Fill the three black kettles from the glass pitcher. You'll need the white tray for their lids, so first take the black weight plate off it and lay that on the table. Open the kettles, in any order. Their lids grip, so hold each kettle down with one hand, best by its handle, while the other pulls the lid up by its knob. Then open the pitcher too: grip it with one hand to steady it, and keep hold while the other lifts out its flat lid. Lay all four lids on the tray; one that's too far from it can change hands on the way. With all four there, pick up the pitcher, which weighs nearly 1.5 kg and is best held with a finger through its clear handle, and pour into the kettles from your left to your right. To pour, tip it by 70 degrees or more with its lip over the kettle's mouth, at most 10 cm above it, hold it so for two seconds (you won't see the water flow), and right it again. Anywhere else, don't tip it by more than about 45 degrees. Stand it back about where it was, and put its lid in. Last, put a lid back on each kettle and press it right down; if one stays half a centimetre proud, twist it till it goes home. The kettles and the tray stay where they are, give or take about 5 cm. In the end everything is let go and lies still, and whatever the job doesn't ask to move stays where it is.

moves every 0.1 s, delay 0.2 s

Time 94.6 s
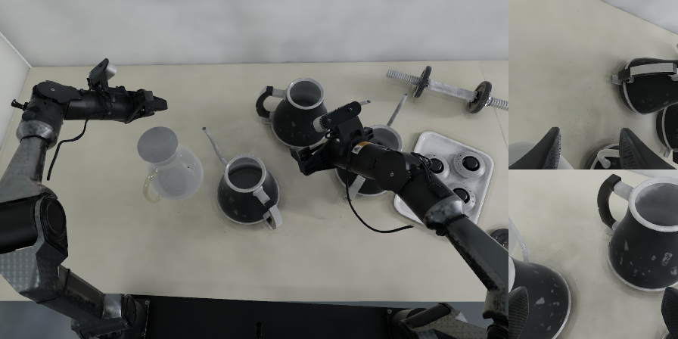C567 R523661332454568557583512554097 L441665358560568542579440486043

R454487503505489502500 L485478466509509508500
R464488502504492502500 L491479472508508506500
R463488502504492502500 L494481470508508506500
R460487502504491502500 L495483466508509507500
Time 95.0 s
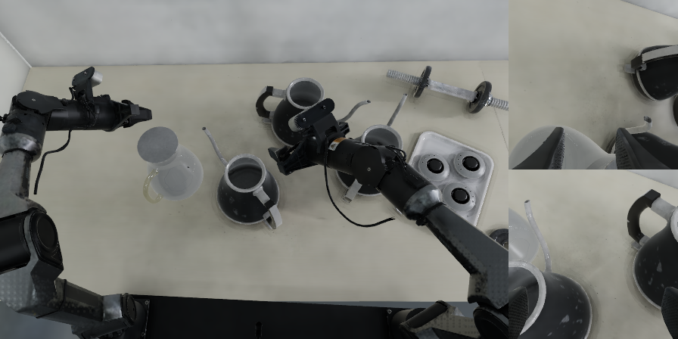C567 R512660333448567553578511562097 L433664350555571543583449479037

R454487502505490502500 L494484461509509508500
R464488501504492501500 L497484469508508506500
R463488500504492501500 L500487468507509506500
R460488500504491502500 L502489465507509507500
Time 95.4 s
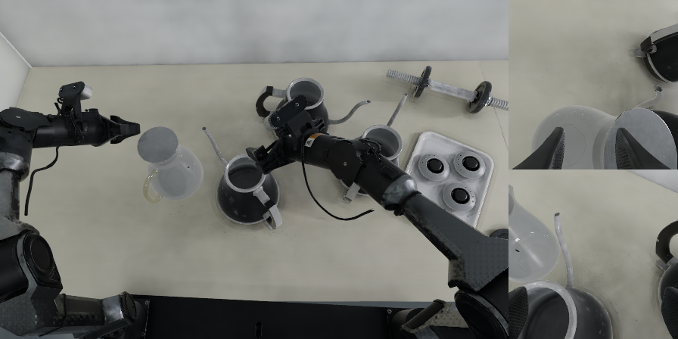C567 R499659333443565550572511569097 L429663341551573545586458472037

R455488499504489502500 L501492460508510508500
R464490497504491501500 L503490468507509506500
R463490496503491501500 L506495470507509506500
R460490495503490501500 L508500469507509506500
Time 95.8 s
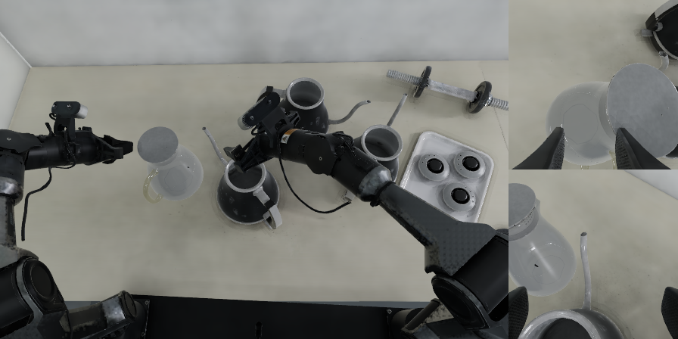C567 R488658335438563547565508575097 L426665331546576546588467465037

R454490495503489501500 L508505465508509508500
R465491495503491500500 L507501474507508506500
R464492494503491500500 L507503477508507507500
R461492494504490501500 L508507478508507507500
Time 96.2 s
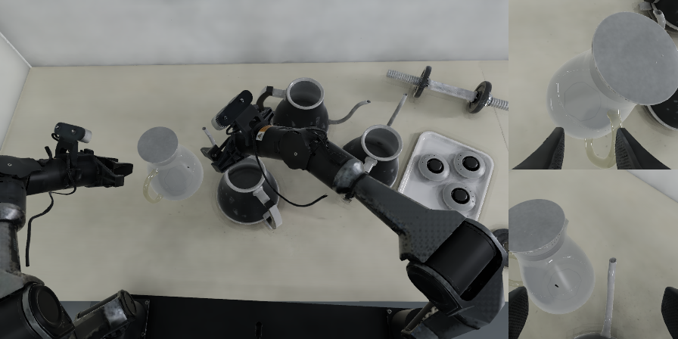C567 R474658335434562542558506581097 L426670320544577546587476457037

R455491494504489501500 L510513475509508508500
R465492493503491501500 L509507482508507506500
R468492493503491501500 L509505486508506505500
R470493494503491500500 L509503491508505504500
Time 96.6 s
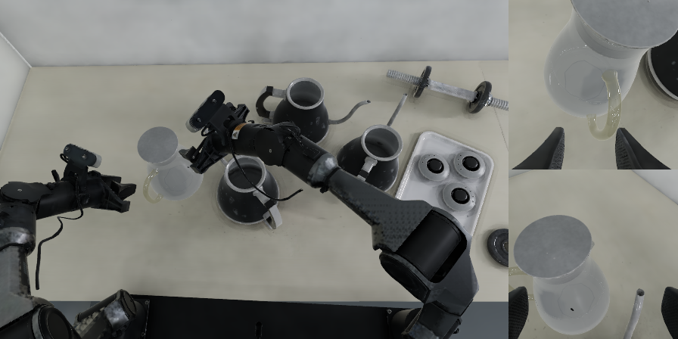C567 R463658334430560538551505586097 L427677313540579546586485450037

R471493495504492500500 L509503492507504503500
R474493493503493500500 L509501494507504503500
R478493494503494501500 L508498496507503502500
R483492494502494501500 L508496498506503501500
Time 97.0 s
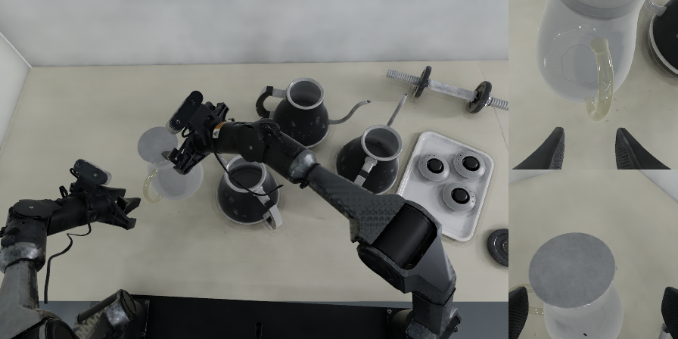C567 R454658334428560535545502590097 L428683309537580547584493447037

R486492495502495501500 L508494499506503500500
R487492495502495501500 L508493500506503500500
R487492494502496501500 L508493500506502499500
R487492493501496501500 L508493501505502499500
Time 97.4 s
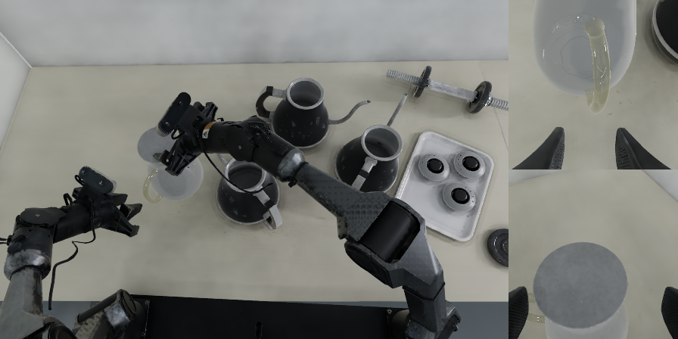C567 R451659335427559533542500591097 L428685307535581548583496445037

R487492493501496501500 L508493501505502499500
R490492494501497501500 L508492502505502499500
R494491495501497501500 L508490503505502498500
R496491495 L507488504505501498500
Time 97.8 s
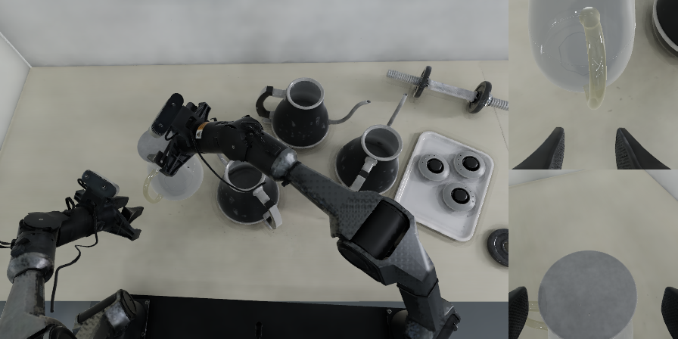C567 R447659334426559532540500592097 L428687306534581548583498445037

R497490496 L507488504505501498500
R497490496 L507488503505501497500
R497491496 L508488503505501497500
R498492496 L508490502503502497500
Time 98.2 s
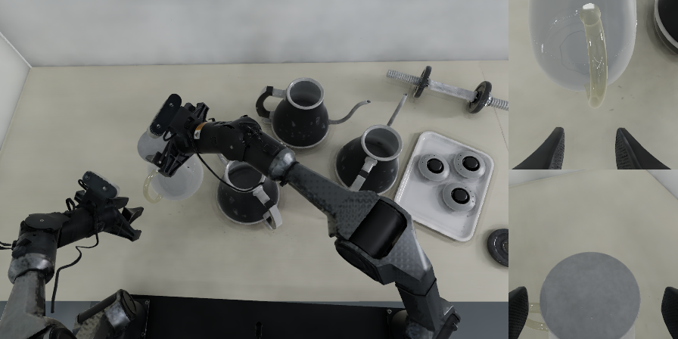C567 R447659334426559531539500592097 L428686307533580549583499445037

R498494497 L506493501502501498500
R499495497 L504496500
R499496498 L501497501
R500498499
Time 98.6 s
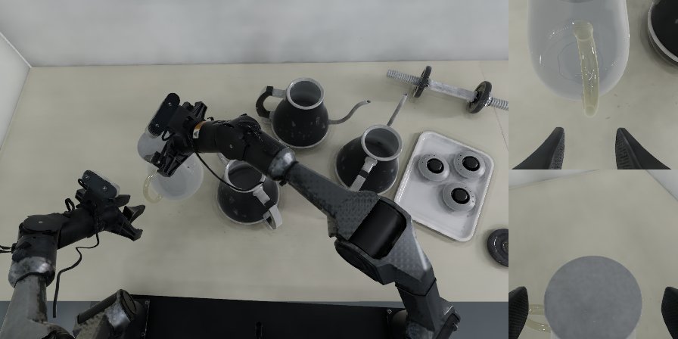C567 R446658334425559531538500593097 L429684307535578551583499444037

hold
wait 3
R499503501 L502503503
R497507502 L503507506
R493514503 L507516512
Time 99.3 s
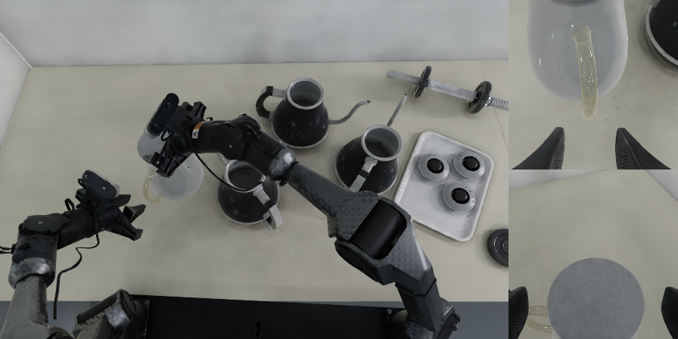C567 R446658333425558531538500593097 L430684307536578551583499444037

R490520505 L509525517
R490523506 L509526515
R490521506 L507524513
R491517506 L505519508
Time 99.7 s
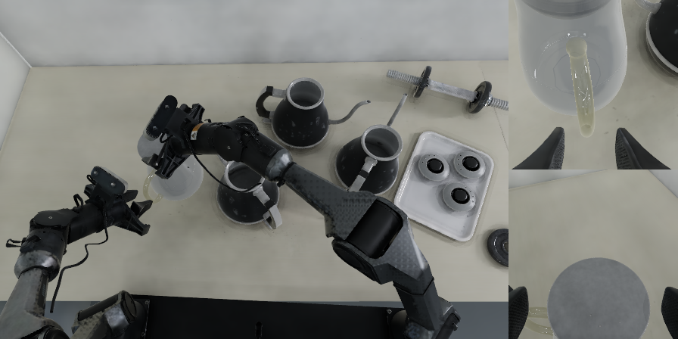C567 R444661333425559530537500593097 L433689312536577552582499443037

R491514506 L504516506
R492513506 L501512502
R493512506 L500509500
R495509506 L499507498
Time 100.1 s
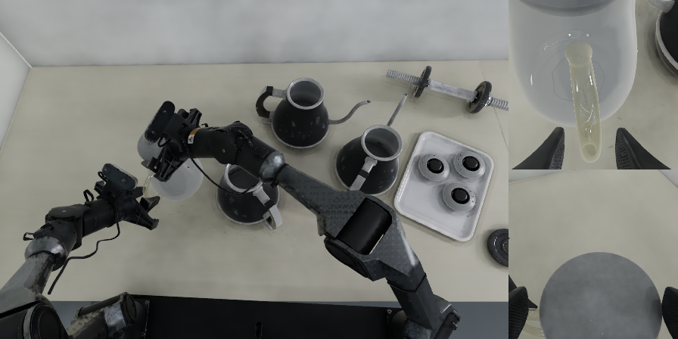C567 R442666334425559530537500593097 L435692315536577553583500444037

R496507505 L500507497
R497504504 L500507497
R498503504 L500507497
R498504504 L500505497
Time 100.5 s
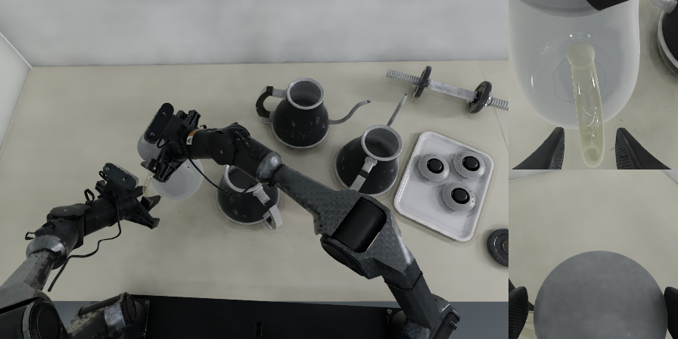C567 R442667334425559530537500593097 L435693315536577553583500444037

R498504504 L500503498
R498503503 L500502499
R499502502
R500501501501501500477 L500500500500501500470
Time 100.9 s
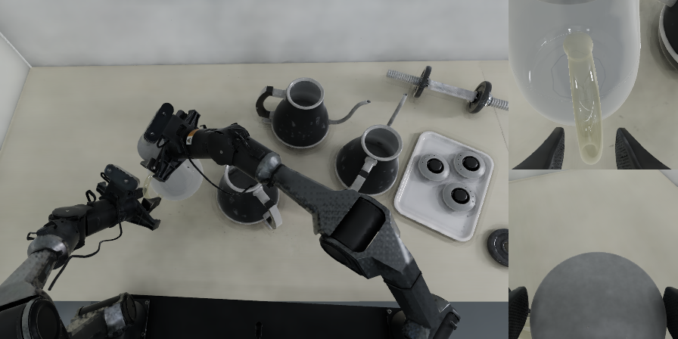C567 R441668335425559530537500593097 L435694315535578552583500444037

R500500500501501500477 L500500500500501499470
R500501500500500500486 L500500500500501499484
R501501500500500500486 L500499500500501499495
R502501500500500499486 L501499500500501499495
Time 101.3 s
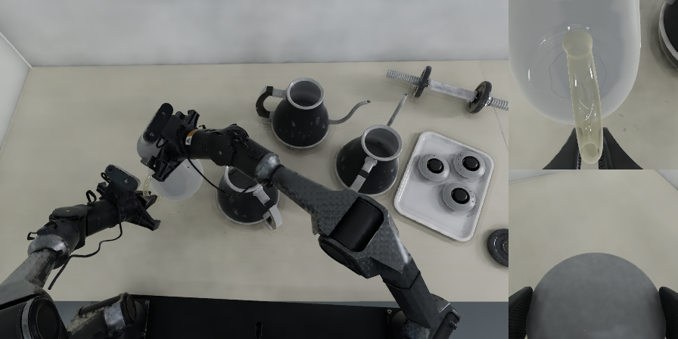C567 R441668335425558531538499593088 L435694315535578552583500444012

L501499500500501499495
R501495500
R501490500
R501483499
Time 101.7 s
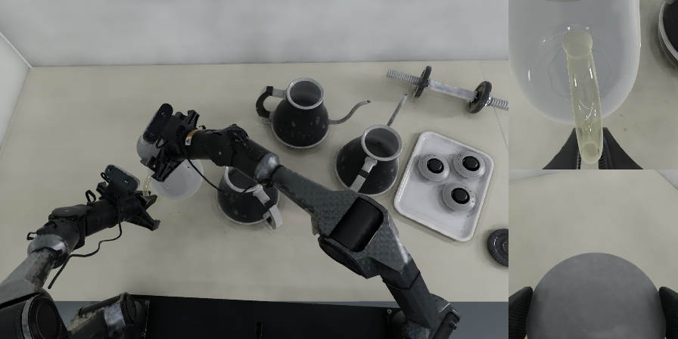C567 R441668335425558531538500593088 L435694315536578551582500443012

R501477499
R500476499
R501477499
R501481499
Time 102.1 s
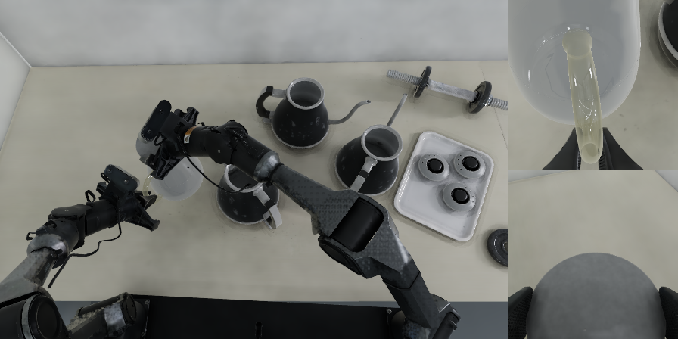C567 R441664335425559531538499593088 L435694315536578551582500443012

R501484499
R501484499
R501483499
R501483499
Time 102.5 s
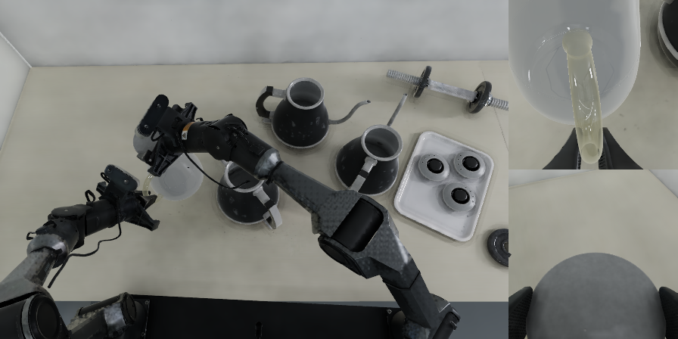C567 R441661335426559531538499593088 L435694315536578551582500443012

R501483499
R500486500
R500490500
R501494500
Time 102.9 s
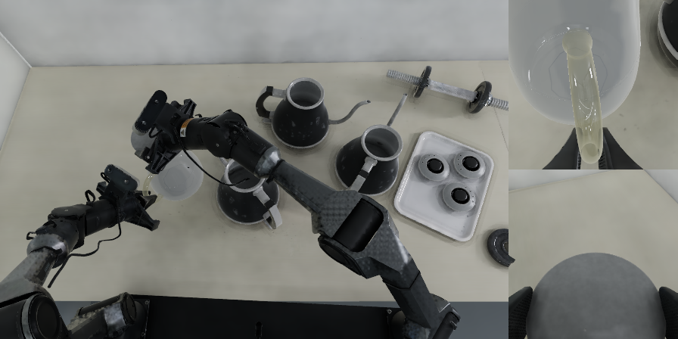C567 R441657335425559531538499593088 L435694315536578551582500443012

R501497500
R501497499
R500497499
R500497499
R500497500
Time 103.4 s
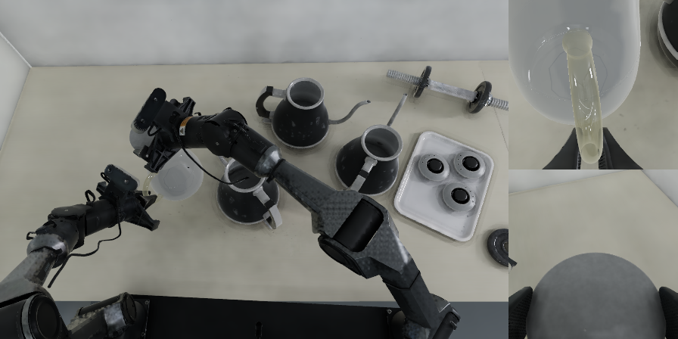C567 R441657335425559531538499593088 L435694315536578551582500443012

R500498500
hold
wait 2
R505497502500501501490 L501500500500499500524
R509495503501502500490 L500500500500499500524
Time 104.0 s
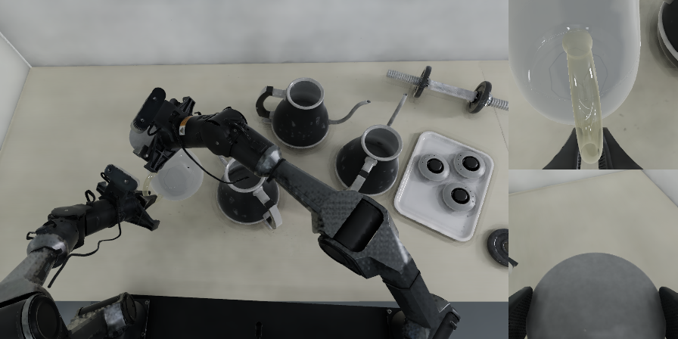C567 R441656335425559531538499593088 L435694315536578551582500443012

R521489506502505500490 L497500500500500502515
R532482512503508500490 L494501501501500504500
R527482513503507501490 L494501501501500504500
R530482515504508502490 L494499501501500503500
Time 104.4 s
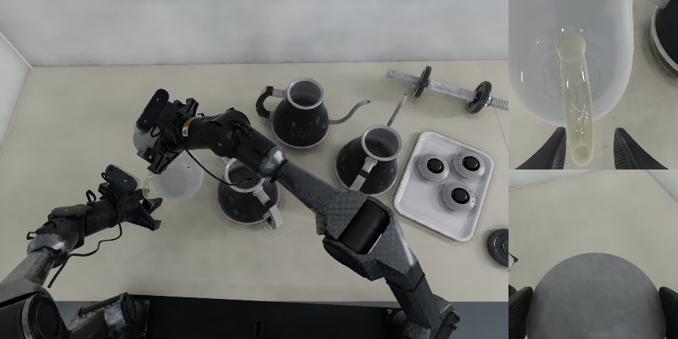C567 R447654335428560534541498591088 L436694314538577550582496443035

R535485514504509501490 L494499500501500503500
R541486515504510500490 L495498499
R530488512503508501490 L496498500
R532490513504508501490 L495496498
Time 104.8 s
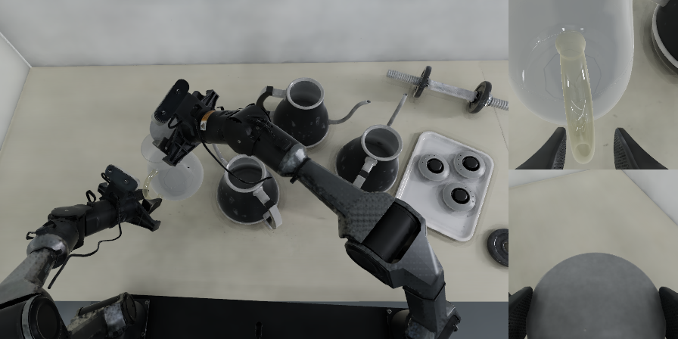C567 R458650339431560541548495587088 L435694314537578551582498443035

R536493512505509500490 L495494497
R543494514505510500490 L495492495
R533494512505508500490 L497493496
R534494512505508501490 L497492494
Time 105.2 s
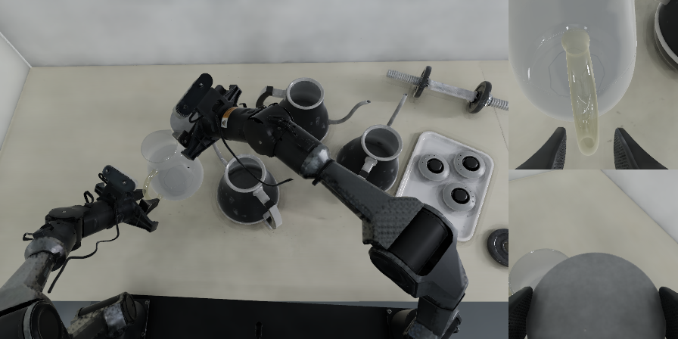C567 R467649341435559548555492583088 L434692313536578551582499443035

R537496511505509500490 L495490493
R543497512505510500490 L494487492
R534496511504508500490 L496490493
R534496511505508501490 L496490493
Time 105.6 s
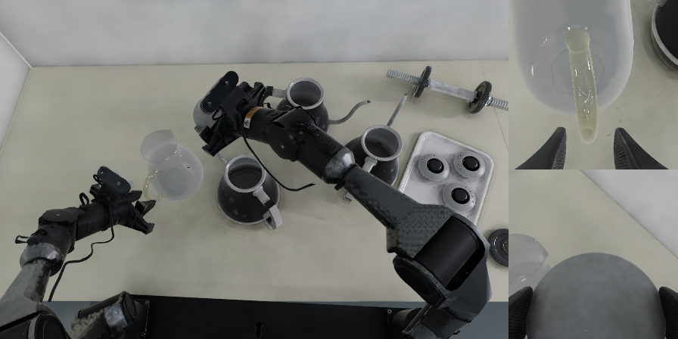C567 R481648344442558556563488577088 L433689311536578551582499443035

R537497510505508500490 L495489492
R544499511506510500490 L494487491500499500500
R534498509505508500490 L496490493
R534498509505508501490 L496492494500497500500
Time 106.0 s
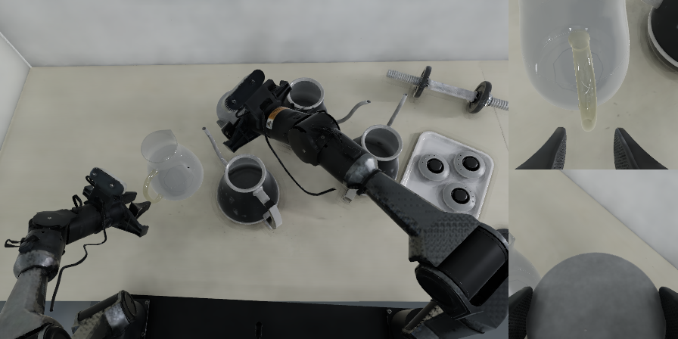C567 R492648346448557564569485571088 L431685309536578552582499443035

R537498509505508501490 L495493495500494501500
R544499509506509500490 L494493496501492501500
R534499508505507500490 L496496497501494500500
R534498507506507500490 L494497497501493500500
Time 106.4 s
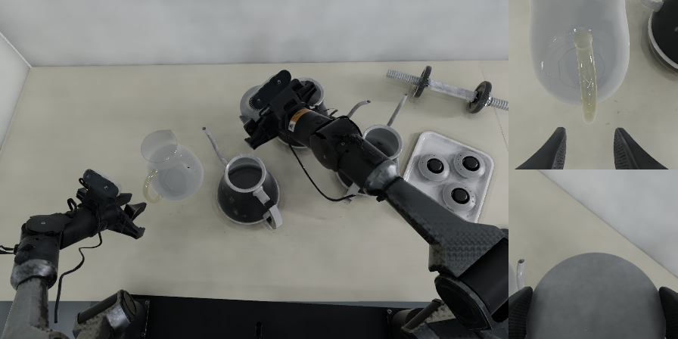C567 R503648348453555569574482565088 L430683308533577554585501447035

R537499507506508500490 L493498497501492501500
R543500507506509500490 L492497497501490501500
R533499506505507501490 L493499498500492501500
R533499505505506501490 L492499498500492501500
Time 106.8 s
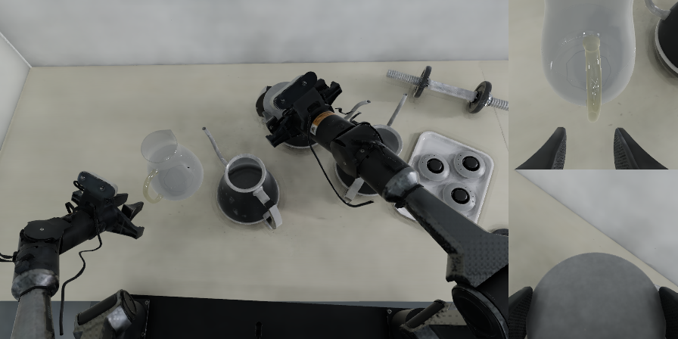C567 R515649350460552576579478557088 L429681307530576557588501453035

R536499505506507500490 L490499499501491501500
R543500506506508500490 L489498499502490502500
R533499505505506500490 L491499499501492502500
R533499504505506500490 L490500500501492502507
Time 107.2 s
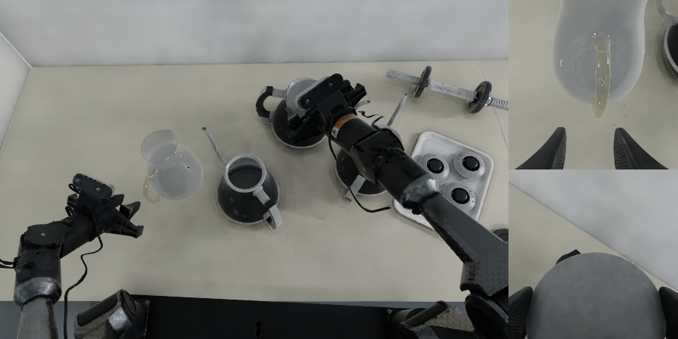C567 R527649351467549581584475549088 L427680307525576561592502460035

R536499504505507501490 L489500500501491501507
R543500504506508500490 L488499501502490501500
R533500503505505500490 L490499500501492501500
R533500502505505499490 L490499500501492502511
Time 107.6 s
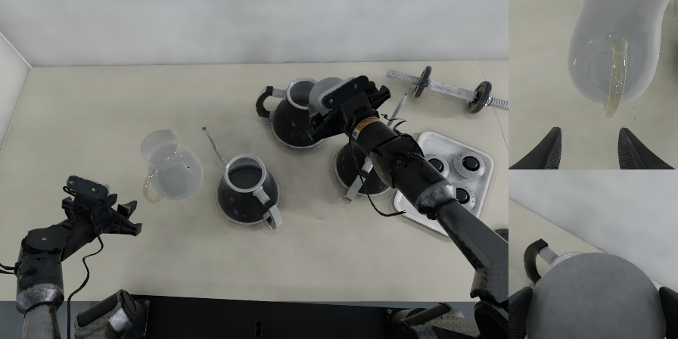C567 R541650353475546585588474539088 L425679307519575564595503469041

R536499502505505500490 L489499500501491502511
R543499503505506500490 L488499501502490502506
R532499502504504501490 L490500501502492501500
R531500500503503501490 L490500501502493501512
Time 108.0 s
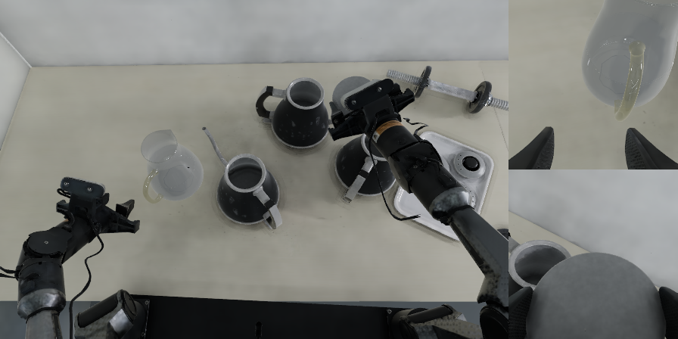C567 R553650354483543589591471531088 L422678308512574566597504477052

R534501499503503501490 L489499502502492502512
R540502499502504501490 L487498502503490501506
R529502498502503501490 L489498501502492501500
R529503497501502502490 L489499501502492501512
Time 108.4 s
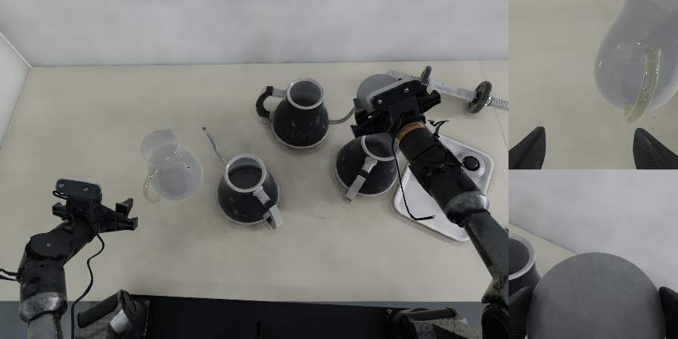C567 R564650354488540591592470525088 L419677308507573568599505484063

R532505496501502501490 L488499501502491502512
R539506495501503502490 L486498502503490502506
R529506495 L489499502502492502500
R528509493499502502490 L489499502502492501512
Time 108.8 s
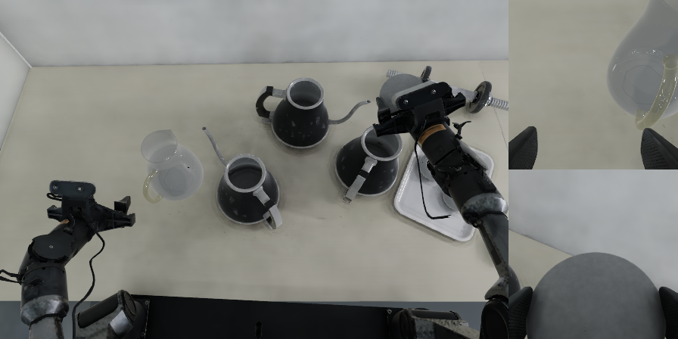C567 R577651354492538592593470520088 L416677309501571570600506493075

R530513491498501503490 L488499501503492501512
R536517489497502503490 L486498501503491502506
R526516491497501503490 L488498501503493502500
R523522488496501503490 L487498502503492501512
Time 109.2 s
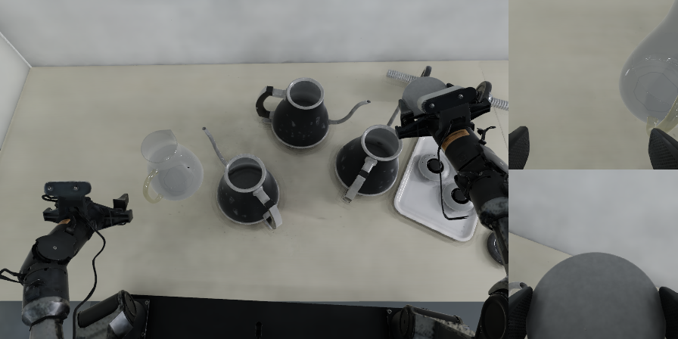C567 R589652351495538592594471517088 L413677309495570571600506501086

R523527484496500504490 L487498502503492501512
R527532481495500504490 L485498502503490501506
R520526485496500503490 L487498502503492501500
R514529482495499503490 L487499502503492501500
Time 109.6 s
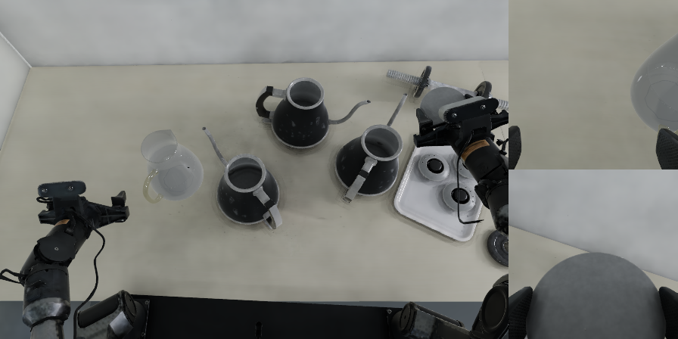C567 R598658346496541591596475515088 L410676310489568572599505510098

R510533478495498504490 L487499502503492501500
R511539474494498505490 L485498502503490501500
R507532479495498504490 L488498501503493501500
R502532478495498504490 L488498502503493501500
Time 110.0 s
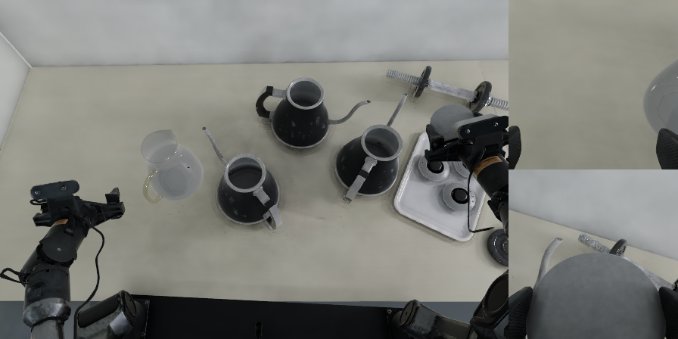C567 R603667340495545589596479517088 L407675310483566573598505518098

R499534476495498505490 L487499502503493502500
R498539472494497506490 L484498502504490501500
R497532478495498505490 L486499502503492501500
R495532477495497505490 L487500502503493501500
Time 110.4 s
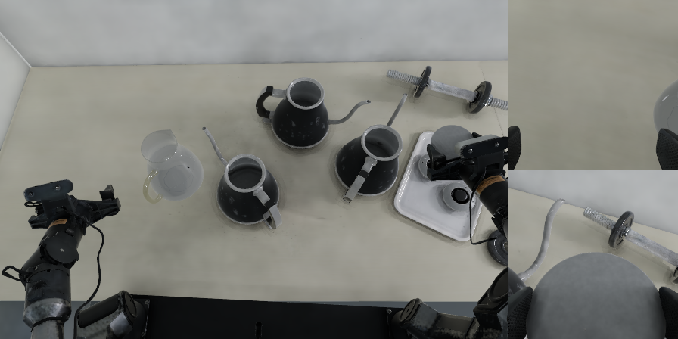C567 R604675333492549587597483518088 L404674311478564574597504525098

R493534476495497506490 L487500502503493501500
R492539472494497507490 L485500502504492500500
R491531477496497506490 L487500502503493501500
R490532479495497506490 L486500502503493501500
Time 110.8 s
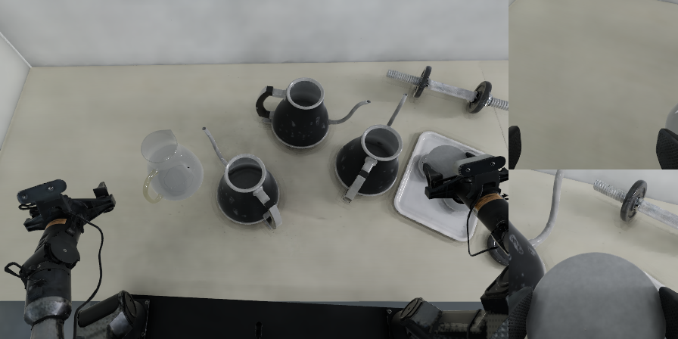C567 R603686325488554583597490521088 L400674311473562574595503533098

R490533481495497506490 L485500502503492500500
R489534481495497507490 L485500501503492501500
R490529483496498506490 L486500501503493501500
R491524488497498505490 L488499501503494501500
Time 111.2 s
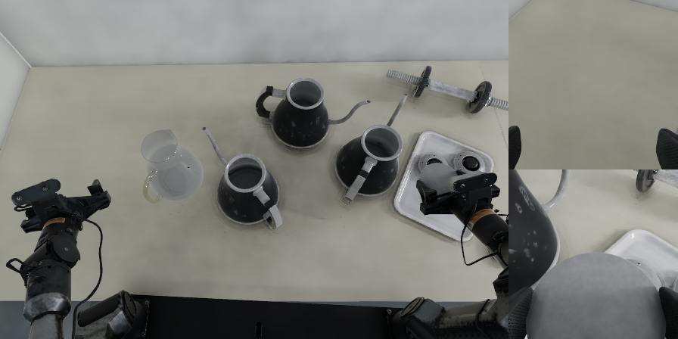C567 R602695321484557580597495523088 L397673312469560573592501539098

R492521493499499504490 L489500501502495501500
R493518495500500504490 L490500501502496501500
R494515496500501503490 L491500501502496501500
R495512497500501503490 L492500501502497501500
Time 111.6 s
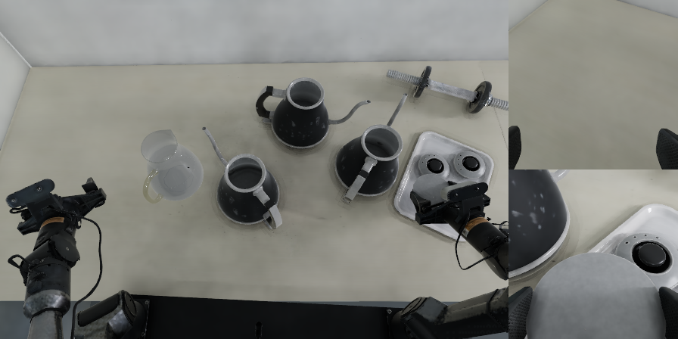C567 R601702318481559578597498526088 L394673312465559573590500544098

R495511497500501503490 L493500501502497501500
R494510497501500503490 L493500501501497501500
R493510497501500503490 L493500501501497501500
R493509497501500503490 L493500501501497501500
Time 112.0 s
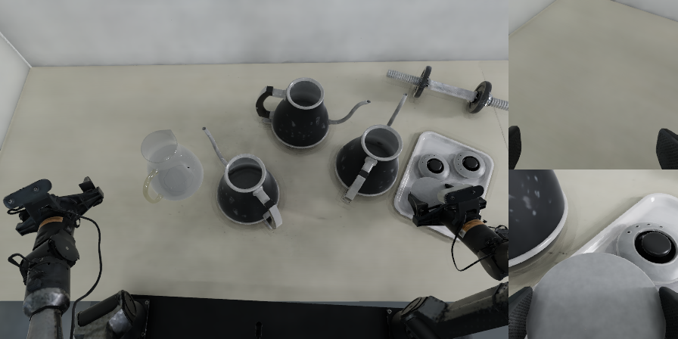C567 R601705318481560578597498525088 L393673312464558573589499546098

R494506497501501503490 L494499501
R494504497500501503490 L495499501
R494502496500501503490 L496499501
R494503496500501503490 L496499502
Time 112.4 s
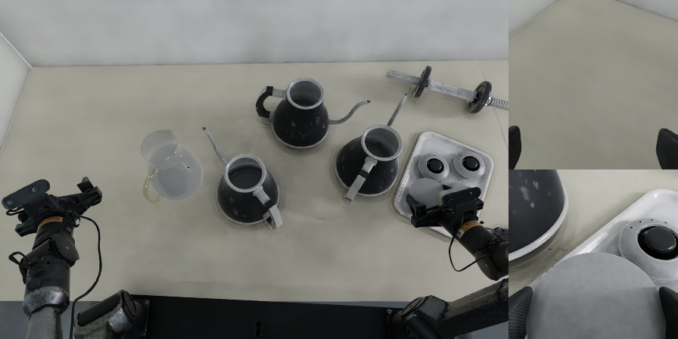C567 R601707318481559579597498525088 L393674312463558572588498547098

R493503496500501503490 L496499502
R493502496500500503490 L497499501
R494502496
R496502497
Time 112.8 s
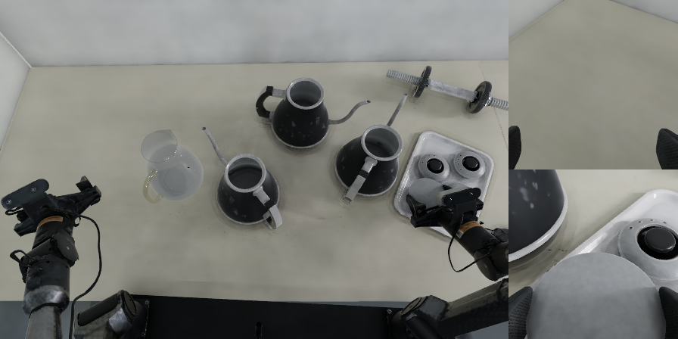C567 R601707318481558579597499525088 L392673312462557572588499548098

R497502498
R498501498
R499501499
hold
